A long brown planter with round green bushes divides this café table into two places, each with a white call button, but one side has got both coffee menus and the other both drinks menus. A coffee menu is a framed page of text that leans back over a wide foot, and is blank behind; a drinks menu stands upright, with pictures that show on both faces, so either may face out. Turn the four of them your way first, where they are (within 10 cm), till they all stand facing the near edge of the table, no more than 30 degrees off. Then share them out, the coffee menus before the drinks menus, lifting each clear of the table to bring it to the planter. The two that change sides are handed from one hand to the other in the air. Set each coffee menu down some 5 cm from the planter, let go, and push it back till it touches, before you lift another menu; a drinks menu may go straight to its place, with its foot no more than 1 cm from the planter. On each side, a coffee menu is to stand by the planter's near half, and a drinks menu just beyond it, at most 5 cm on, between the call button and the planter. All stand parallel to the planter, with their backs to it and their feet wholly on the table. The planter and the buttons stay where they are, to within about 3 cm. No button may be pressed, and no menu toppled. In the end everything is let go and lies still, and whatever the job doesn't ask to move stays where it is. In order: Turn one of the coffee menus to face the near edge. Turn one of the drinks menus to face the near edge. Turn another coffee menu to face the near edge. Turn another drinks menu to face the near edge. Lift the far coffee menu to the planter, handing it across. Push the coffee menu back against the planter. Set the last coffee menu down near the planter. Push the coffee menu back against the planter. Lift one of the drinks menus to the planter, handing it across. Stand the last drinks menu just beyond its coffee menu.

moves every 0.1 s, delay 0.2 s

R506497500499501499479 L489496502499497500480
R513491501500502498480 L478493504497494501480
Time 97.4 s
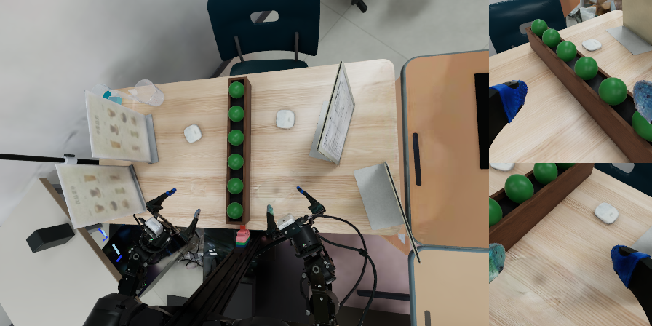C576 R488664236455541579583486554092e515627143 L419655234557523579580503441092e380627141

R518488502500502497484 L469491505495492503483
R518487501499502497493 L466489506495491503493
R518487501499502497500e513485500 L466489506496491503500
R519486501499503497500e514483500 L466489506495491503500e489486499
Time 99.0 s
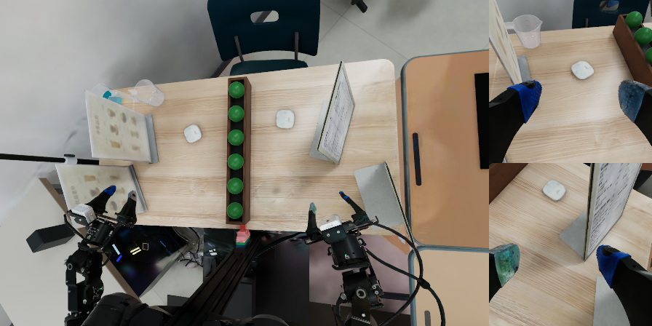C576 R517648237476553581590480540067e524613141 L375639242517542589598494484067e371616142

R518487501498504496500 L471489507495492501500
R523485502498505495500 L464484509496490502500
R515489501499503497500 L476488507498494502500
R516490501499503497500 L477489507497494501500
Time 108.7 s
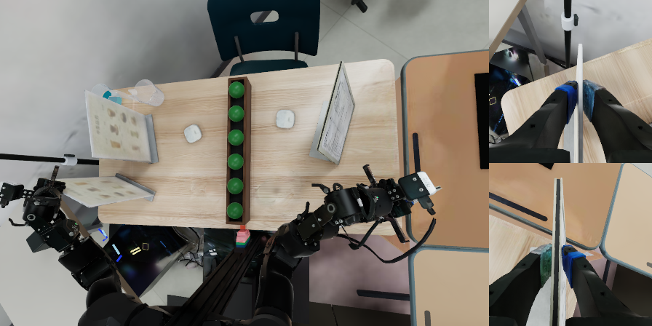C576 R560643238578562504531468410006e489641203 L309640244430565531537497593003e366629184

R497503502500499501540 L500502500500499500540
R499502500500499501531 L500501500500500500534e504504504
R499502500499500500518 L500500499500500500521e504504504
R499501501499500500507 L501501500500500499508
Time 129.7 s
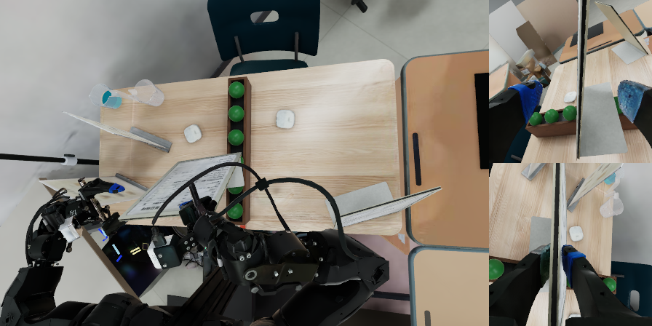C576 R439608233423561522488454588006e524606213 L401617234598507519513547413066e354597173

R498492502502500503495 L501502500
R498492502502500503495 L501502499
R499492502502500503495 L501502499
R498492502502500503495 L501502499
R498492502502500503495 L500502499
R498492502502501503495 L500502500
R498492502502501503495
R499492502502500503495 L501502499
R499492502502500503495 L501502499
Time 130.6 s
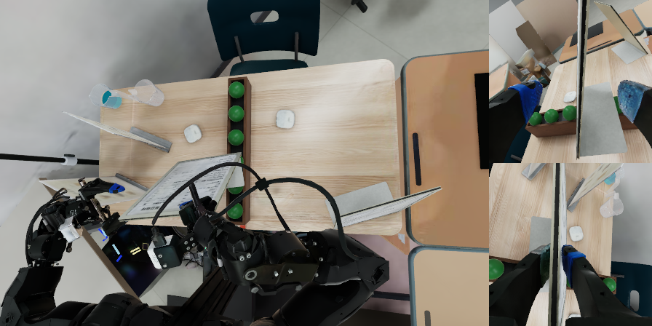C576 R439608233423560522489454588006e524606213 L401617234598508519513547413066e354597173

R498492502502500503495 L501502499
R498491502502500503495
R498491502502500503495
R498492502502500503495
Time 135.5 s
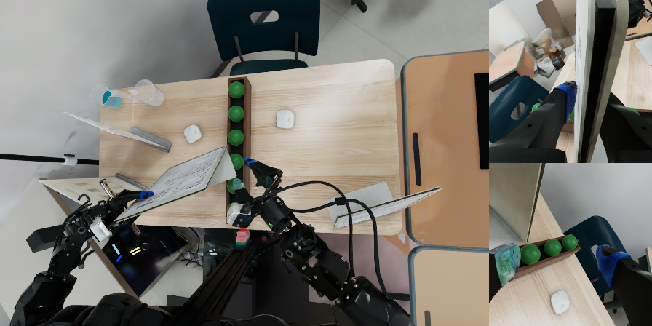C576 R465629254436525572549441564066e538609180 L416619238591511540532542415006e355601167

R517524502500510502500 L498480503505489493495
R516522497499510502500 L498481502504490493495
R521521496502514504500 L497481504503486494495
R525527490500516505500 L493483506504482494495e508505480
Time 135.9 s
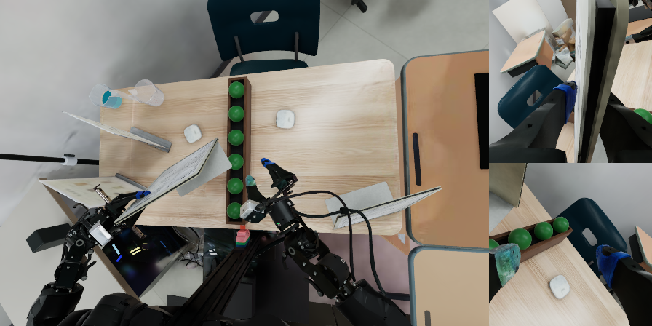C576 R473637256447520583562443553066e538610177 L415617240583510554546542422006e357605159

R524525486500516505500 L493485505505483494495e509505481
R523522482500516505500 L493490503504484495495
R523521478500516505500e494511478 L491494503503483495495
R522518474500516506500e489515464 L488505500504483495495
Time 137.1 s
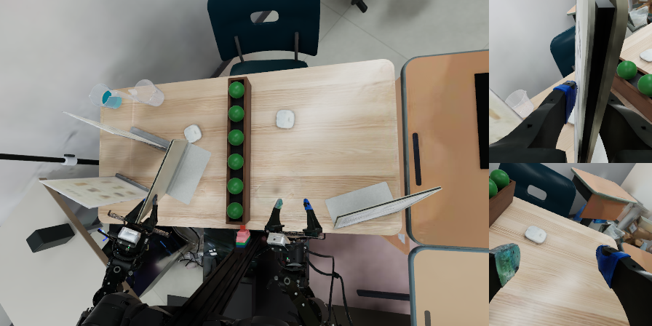C576 R496652235501509600591459503066e524619147 L405635239535512593584538463006e372615140

R522510473500517504500 L520509490506484494495
R521508477500517503500 L518509492507485494495
R521507478500518503500e463501478 L516511494507486495495
R520505482500518503500e462503483 L512511497507491497495
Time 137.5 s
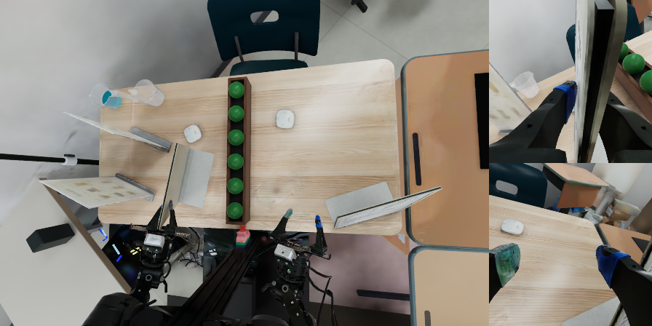C576 R505654225525507596592466478066e512620136 L412645233512510599592535485006e384622135

R518505486499516502500 L508507501508495498495
R511504492499510501500 L504497504509498500495e519509500
R511502496498511500500e475506497 L502493506509499500495e517508500
R514501498498514500500e466510498 L500492506509500500495
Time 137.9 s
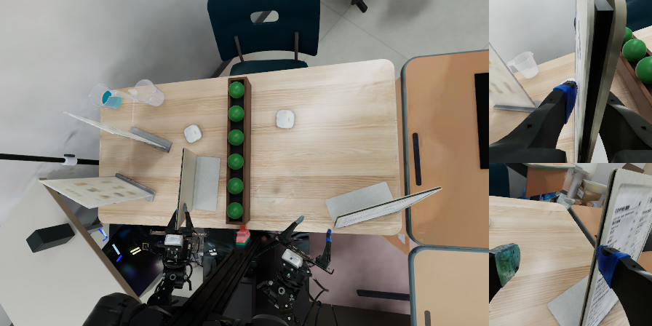C576 R512655220545508589586470459066e499621130 L415655231504512599594532493006e393627134

R510500499500510501500 L499490506509499501495
R508498502500508501500 L499493504505499500495
R508499503498509501500 L499496503502499500495
R508496503500509500500e474510506 L499499502501499500495
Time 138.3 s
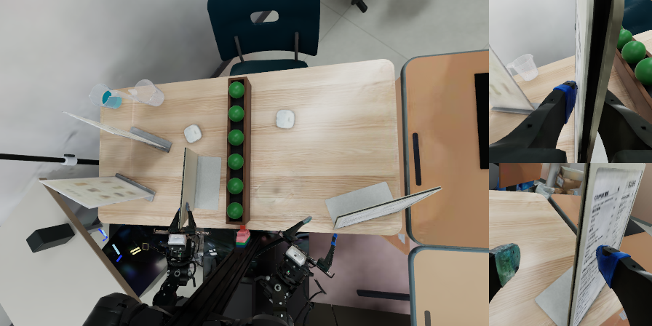C576 R516657218558512580579468448066e490624130 L416656231504508600595532494006e396628134

R505497502500505500500e478505504 L499499502
R503500501500503501500 L499501501500499500495
R503499502500503500500 L499502501499499499495
R504499502500504500500 L498505500497499499495
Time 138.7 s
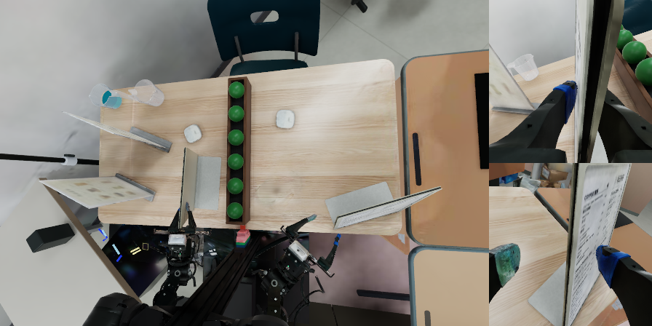C576 R518656219565512575574468441066e484626131 L416656231504508600595532494006e396628134

R503499502500503500500 L499505500
R501499501e491502502 L498504500498499499540
Re492500501 L498503501498499499540
L499501501499499500540
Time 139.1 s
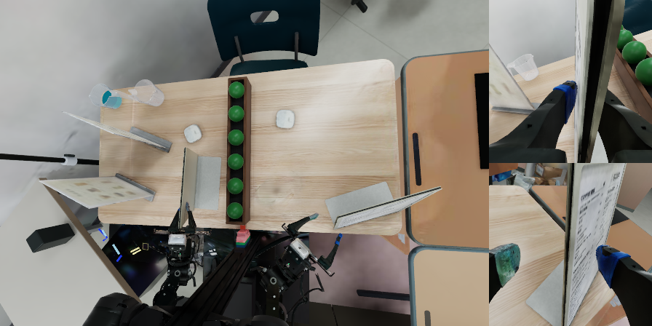C576 R520656219568513572572468438066e482627132 L416656231503509600595532494014e396628134

R500498502 L499501501500499500532
R499499502 L499500501500499500519
R499499501 L499500501500499499508
hold
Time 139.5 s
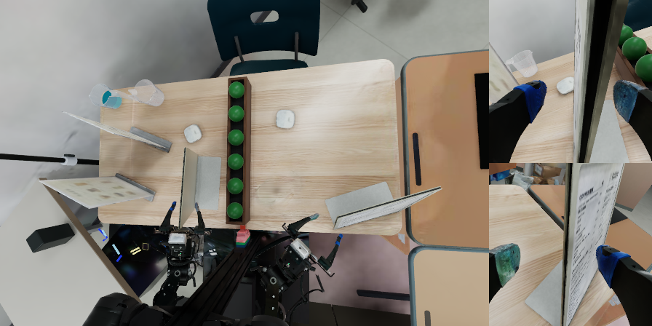C576 R520656219568513572571468438066e481627132 L416657231503510599595532494062e396628134

hold
hold
L499498490
L499497479
L498499468499501500500
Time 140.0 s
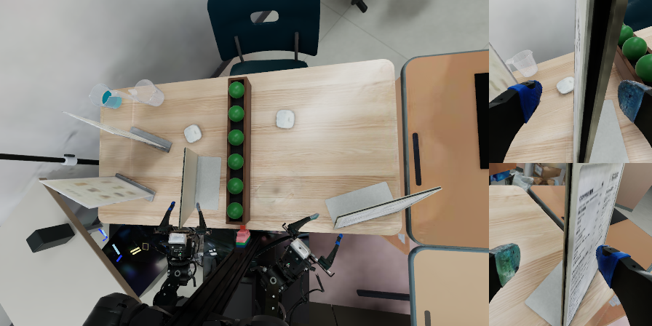C576 R520656219568513572571468438066e481627132 L416657231503510599595531494066e396627133

L497499463
L496500465498501501500e501469484
L487508471494506503500e490471490
L477513475491510504500
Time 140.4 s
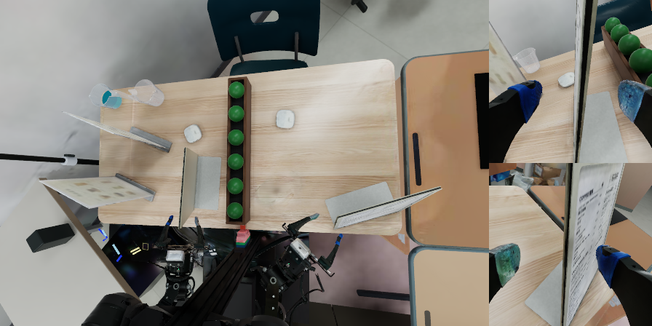C576 R520655219568513572571468438066e481627132 L415656219503509600595531494066e395618128

L480511482493508504500
L480514495493510505480
L476519505491513505480
L480513507494510505489
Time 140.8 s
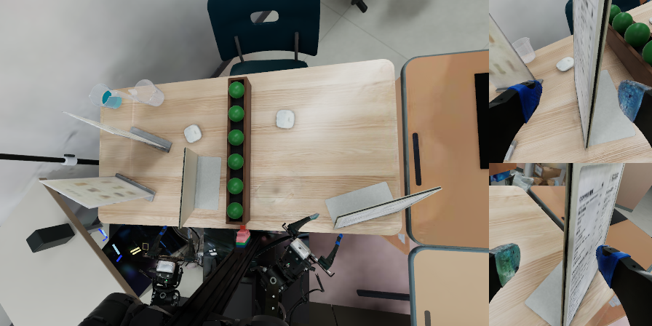C576 R520655219568513572571468438066e481627132 L408660211513518597592533481062e388610127

L484515511494510505479
L484520517492512505480
L485514516495508505489
L490513519495509505480
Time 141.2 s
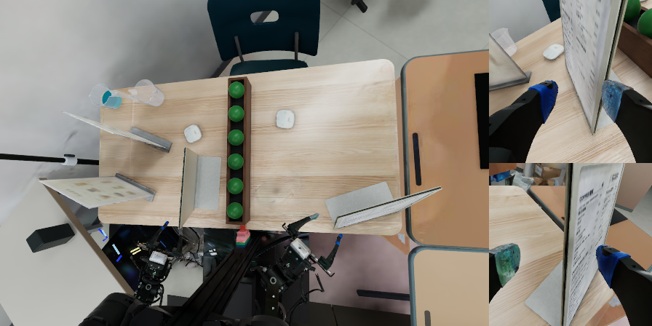C576 R520655219568513572571468438066e481627132 L401667214527530591587534463034e379609132

L492521523491512505481
L493514521494509504490
L496513523495508504500
L499519526492510504500
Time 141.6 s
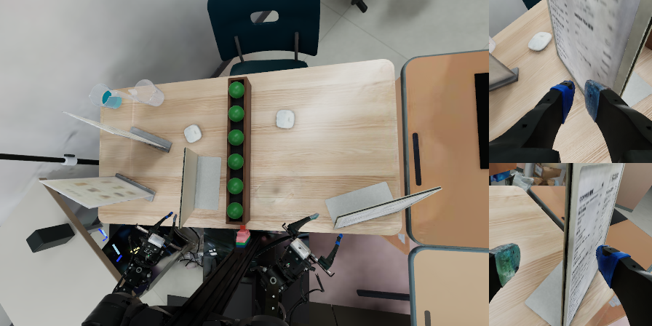C576 R520655219568513572571468438066e481627132 L397674221537541583578534448009e371613140

L498514524494508504500
L500513525494509504500
L503519526491511504500
L500513526494508504500
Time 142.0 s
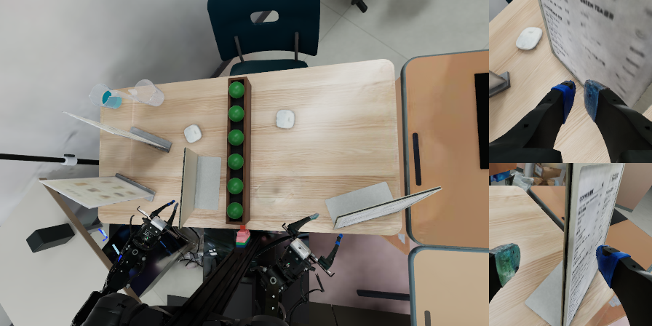C576 R520655219568513572571468438066e481627132 L397680229544552574570532436009e366618150

L500510523496507504500
L501512518494508504500
L500511518495508504500
L500508516497506503500
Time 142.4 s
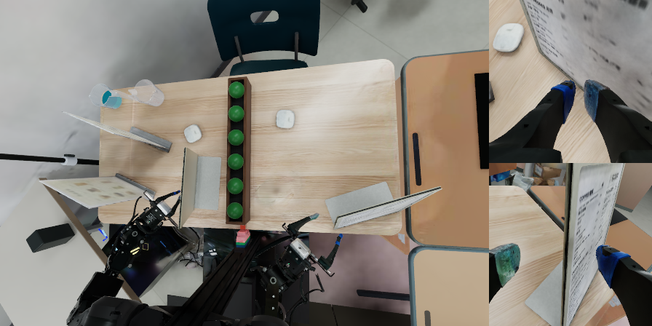C576 R520655219568513572571468438066e481627132 L398687237551562560559526423009e365624161

L500508512496505502500
L502507509496506501500
L501506508497506501500e496498520
L502505507497505501500e495495520
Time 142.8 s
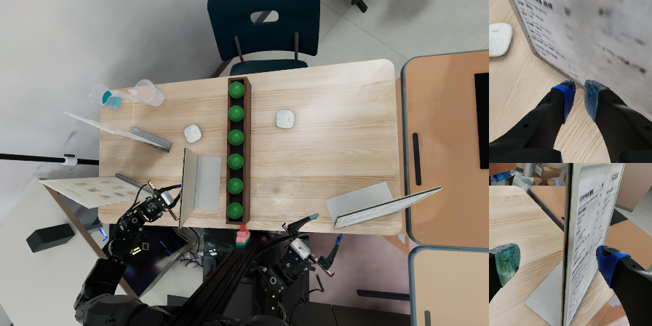C576 R520655219568513572571468438066e481627132 L398690241553566552552523418009e365627167

L500504506497505502500
L500503506497505501500
L500504505496505501500
L502502504498503500500e498497512
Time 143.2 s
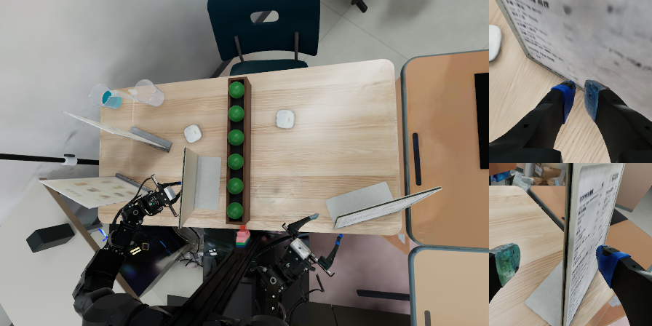C576 R520655219568513572571468438066e481627132 L398693243556570544545519413009e364627174

L502500504e497496508
hold
L498499501
hold
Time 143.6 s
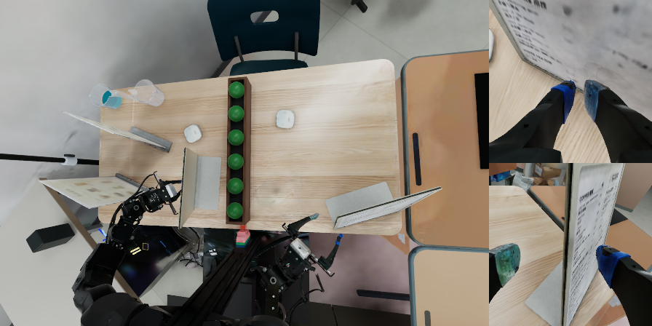C576 R520655219568513572571468438066e481627132 L400694244558571541542517411009e364627177

hold
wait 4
L503500500
L506500500
L507500499
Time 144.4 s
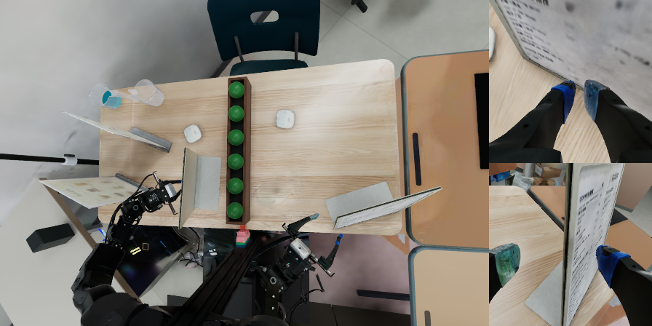C576 R520655219568513572571468438066e481627132 L399694244557571541542517411008e364627177

L508501498e497495505
L509501498e496494506
L506501498
L507500499
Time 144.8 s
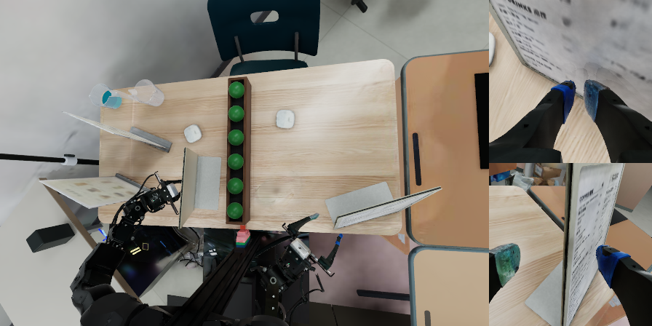C576 R520655219568513572571468438066e481627132 L401693244558570542543517411008e364626178

L510500499
L510500498
L512500497
L513500497e499497505
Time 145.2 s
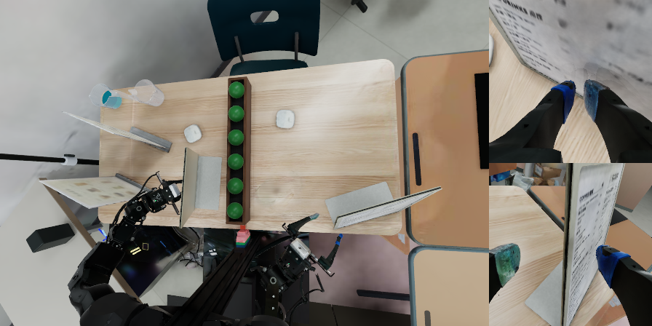C576 R520655219568513572571468438066e481627132 L402693244556571542543519411008e363625179

L513501497e498497506
L511501496
L509500497
L509500497
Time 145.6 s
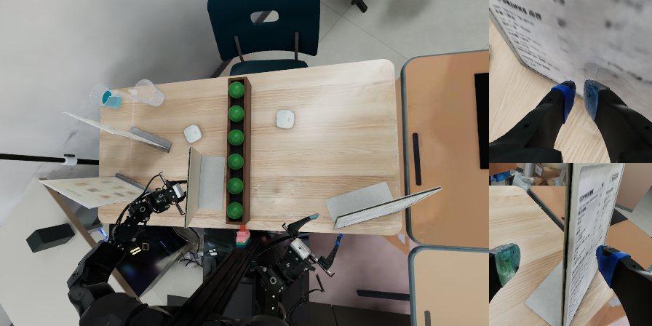C576 R520655219568513572571468438066e481627132 L406694244557571542543518412008e363625180

L510500497
L512500497
L513500497
L513500497
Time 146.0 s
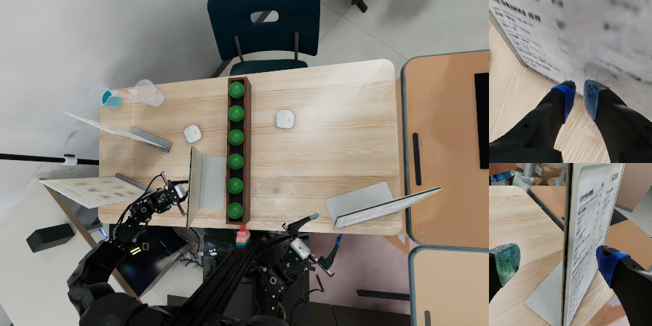C576 R520655219568513572571468438066e481627132 L407693244556571542543519412008e363625180

L513501496
L512501496
L513501495e500500504
L513502495e500500504
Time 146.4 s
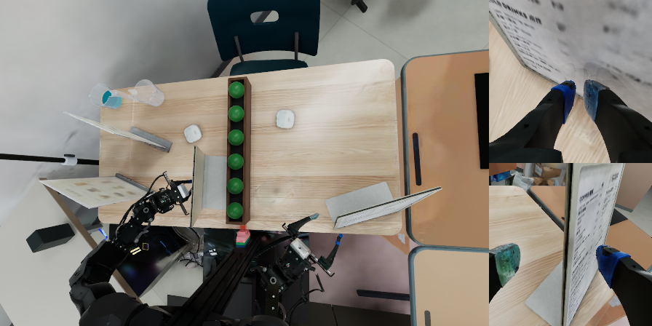C576 R520655219568513572571468438066e481627132 L410693244556571543543519412008e363626180

L511502495
L510500497
L512500498
L513500497
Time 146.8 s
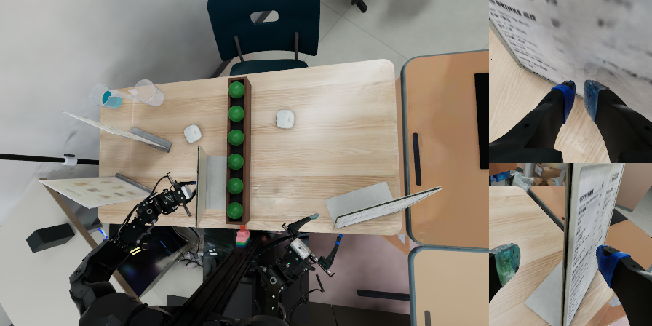C576 R520655219568513572571468438066e481627132 L413694243556571542543519412008e363626181

L513500497
L512500497
L513500497
L515499496
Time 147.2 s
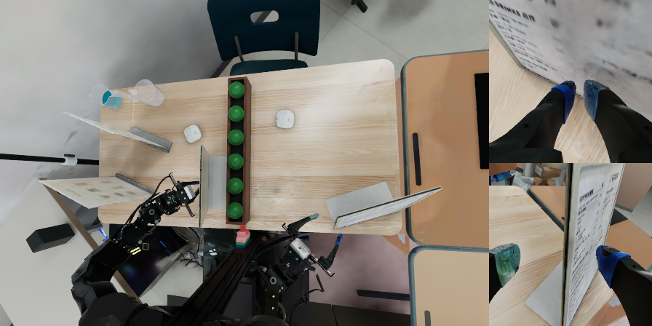C576 R520655219568513572571468438066e481627132 L415694243555572543543519412008e364626181

L518499495499502498500
L500500500500500500500
L500500500500500500500
hold
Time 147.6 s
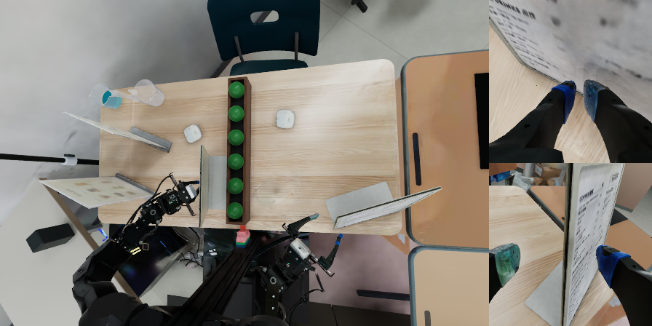C576 R520655219568513572571468438066e481627132 L415694243552573543544520412008e364627181

L502500499
L500499498
L497497497
L495497497
L495498497
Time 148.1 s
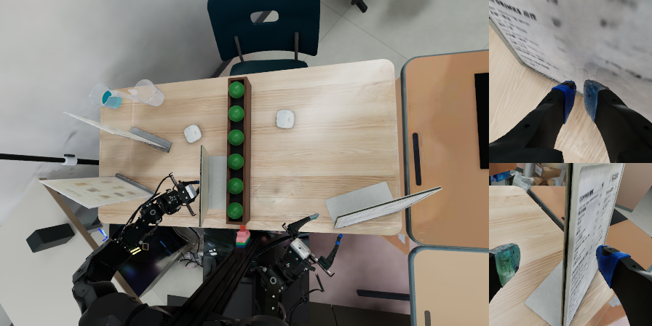C576 R520655219568513572571468438066e481627132 L415694243553573543544520412008e364626181

L498500497
hold
hold
hold
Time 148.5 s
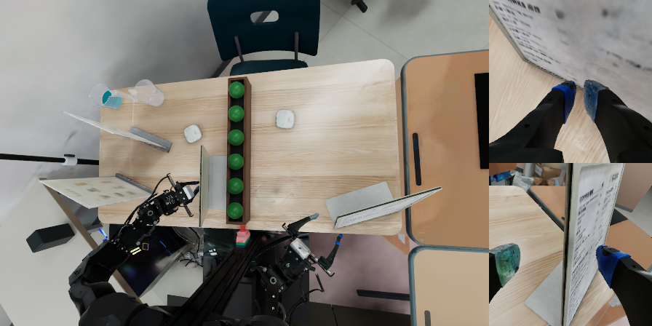C576 R520655219568513572571468438066e481628132 L413693243553573543544521412008e363625181

R509501503500504500500
R517502505500507500500
R526502508500510500500
R530505508499512500500
R529503509500512499500
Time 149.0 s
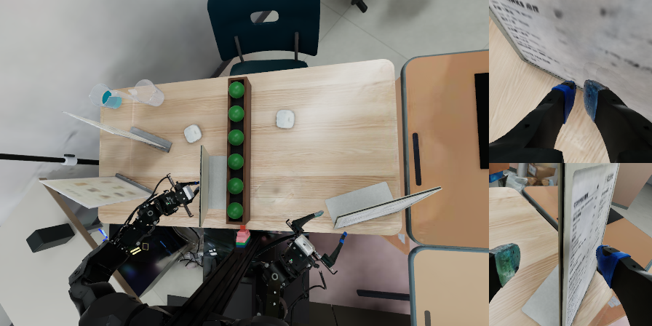C576 R524655221572513568568469433066e481631135 L413693243553573543544520412008e363625181

R526503508500511499500e497518524
R522503506500509499500e496514521
R518504505500507500500
R512504503499505501500
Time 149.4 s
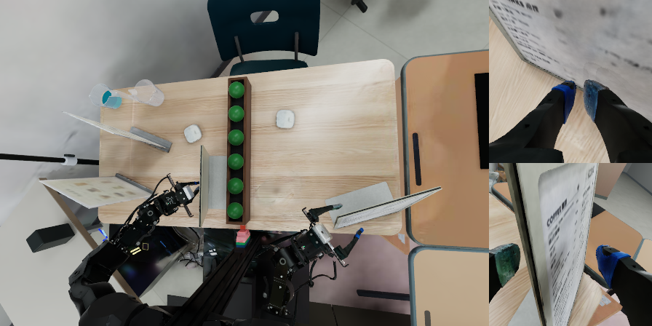C576 R535656225583511554555468423066e481639144 L413693243553573543544520412008e363625181

R509502503500504500500
R506501501500502500460
R503501500499501500460
R502500499499500499460e497501502
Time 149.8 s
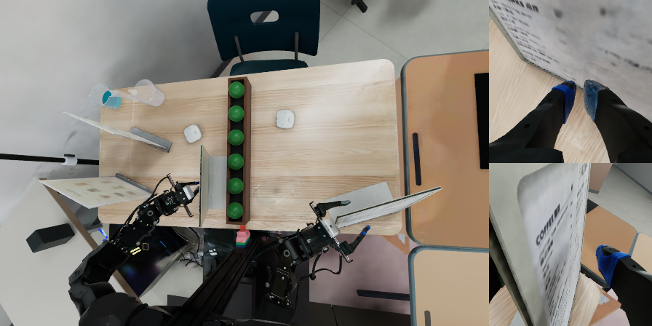C576 R538657226586513550551469420059e480641148 L413693243553573543544520412008e363625181

R502500500500500499467
R501500500500501500479
R500501501500500501492
R500501501501500501492
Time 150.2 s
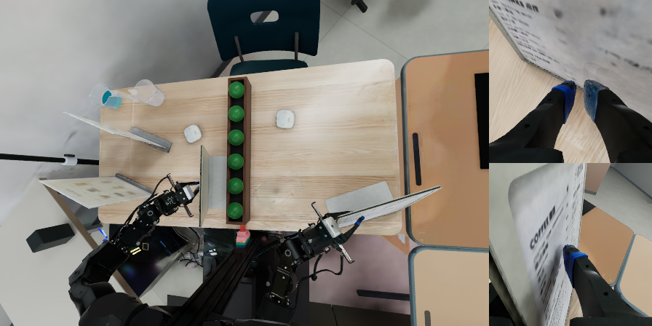C576 R539657226586512549550467420008e480641149 L413693243553573543544520412008e363625181

R500501501500499501492
R501496502501499498492 L492494495
R501491503502499496492 L483487491
R502483504502499494492 L476484491501492499500
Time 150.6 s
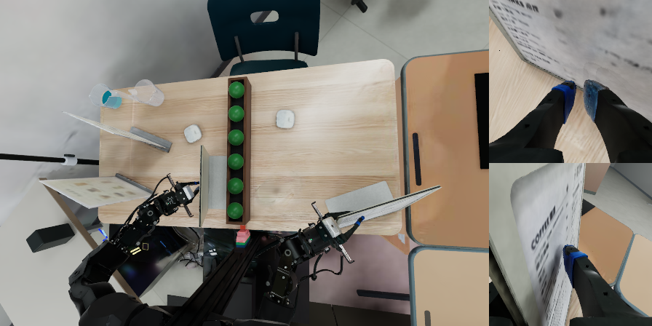C576 R539657226586512549550467420008e480641149 L413693242553573543543520412008e362624180

R502474505503499492492 L476483493503485497500
R498462505504496493493 L483488492503484497515
R495453505504494494494 L487491494503484497515
R497458503504496492495 L494495496502490498509
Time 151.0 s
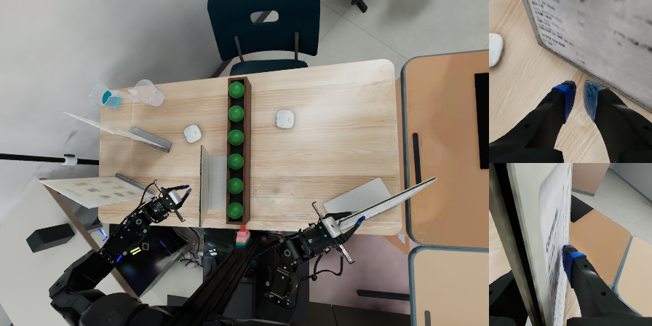C576 R539655226586511550551467420006e480641148 L405686240549569552556521420011e358616176

R492462504505492491495 L494496497503489498522
R484469506504485493495 L492493500505484497521
R480473506504483493495 L492493498504482497531
R480474508504483493495 L493493499504482498521
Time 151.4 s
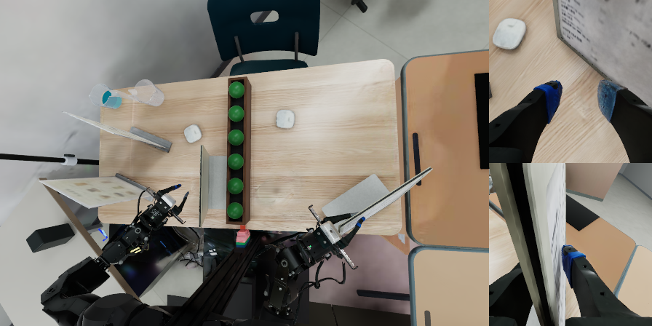C576 R536647227581512558558467425006e481639144 L401683239540564565571522434036e357613173

R479475507505483492495 L494493500505482498515
R477478507505482493495 L495494499506482497505
R474481506505483494495e518483484 L496494498506481497500
R471482506505483495495e518484487 L495495499505481498500
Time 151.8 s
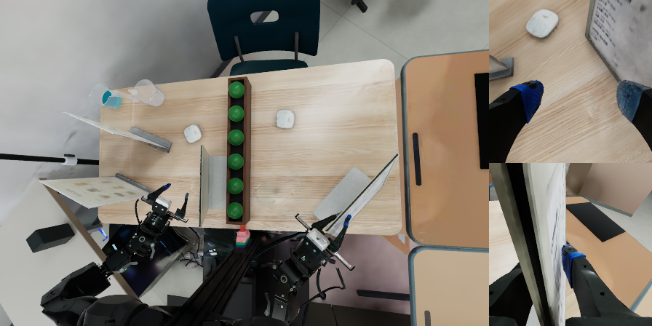C576 R527645228565512575574467441006e485632136 L398680240523558578586525456065e357613171

R467482506506483495495 L494494499506482498500e512519481
R465483506506482495495 L493494499506482498500e515522477
R463485506506483495495 L490496496506481498500
R462486505506484496495 L490497496506482498500
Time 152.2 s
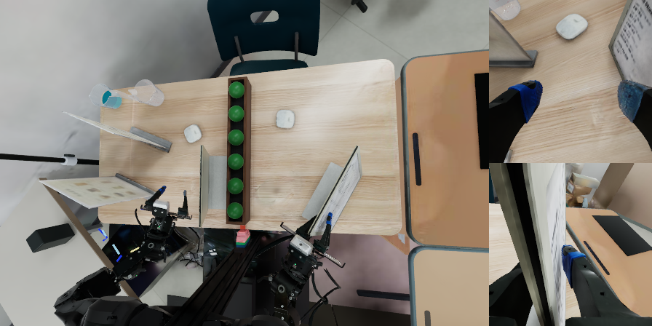C576 R515645229547512588585467459006e489626131 L395677240503549587595526482065e361619165

R474486505507489496495 L493499497503488498500
R474488504506489497495 L489500495503488498500
R469488504506488496495e510498500 L486498495506487499500e526514475
R468489504506488497495 L488501494505488498500
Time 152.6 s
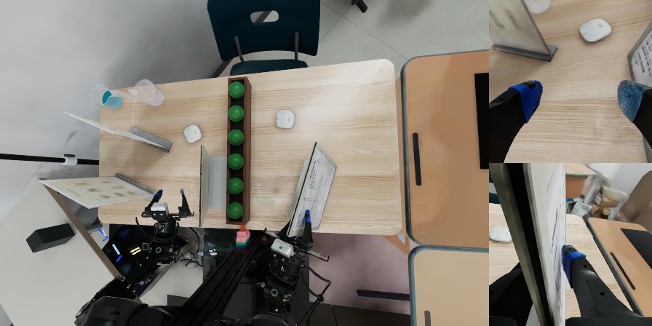C576 R503645230530511595591468474006e491623129 L392675239486542590597524504065e369627156

R468491503507488497495 L483501492505488498500
R467492503507488497495 L479498491507487497500
R472491504507490498495 L482500491505488498500e526506480
R473493505507490498495 L480497490504486498500e530507479
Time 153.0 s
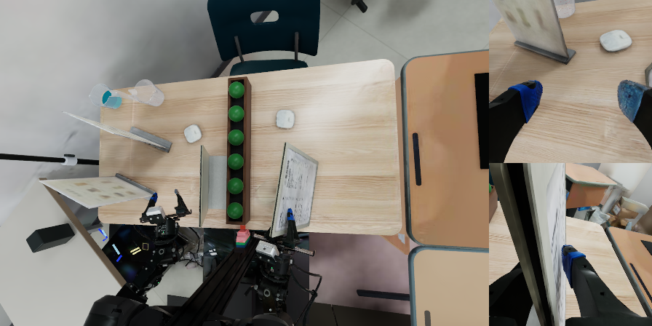C576 R491647230516511598594467489006e493623129 L387673238473534590596520521065e377631149

R473495506508490497495 L474494489505482495500
R478500506507492498495 L471491489505481495500
R484505505507494499495 L472488490505481496500
R493504504507497499495e505509508 L473486490505480496500e532508491
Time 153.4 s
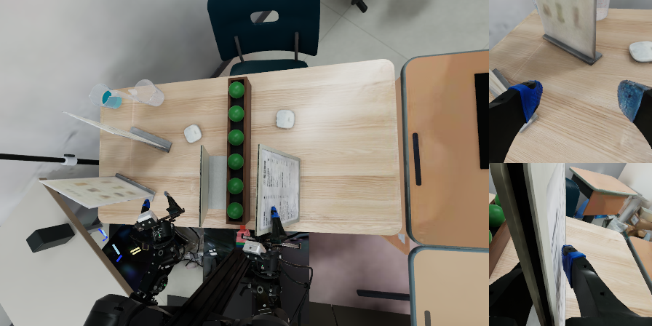C576 R480651230503510599595467500006e494625131 L378671234456529585590514542065e387633143

R498500504507499498495e505507507 L473486490505480496500e536510494
R500499502504499499495 L473488490505480495500
R500500500501499500495 L477488493505483497500
R499501500500499500495 L484490496504488498500
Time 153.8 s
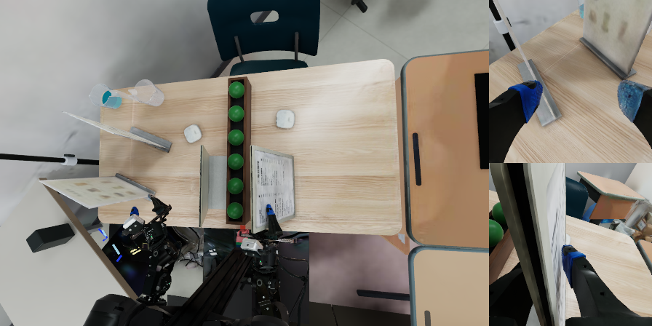C576 R477656231500508600595467503006e494628133 L368666229436527572576506565065e397635140

R499503499498500499495 L487492496503490498500
R500505498497500500495 L488493497503491498500e521508506
R500507498497500500495 L489493498503492498500e521508508
R500507498497500500495 L491495499502493498500
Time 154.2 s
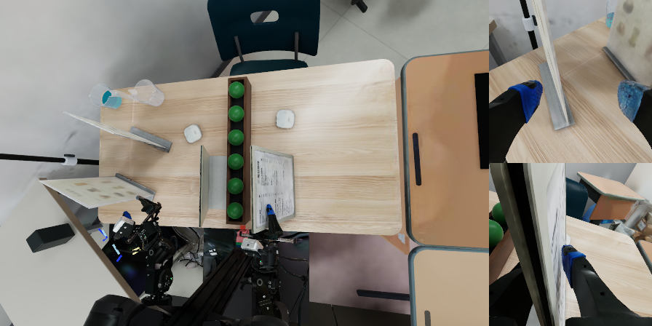C576 R477656231500508600595468503006e494628133 L360662227425525561563501577065e404638142

R500507498497500500495 L493496499502494498500
R500507498497500500540 L494496499502495499500
R500507498497500500540 L494496499502495499500e515505508
R500503499498499500540 L493496499502495498500e517506509
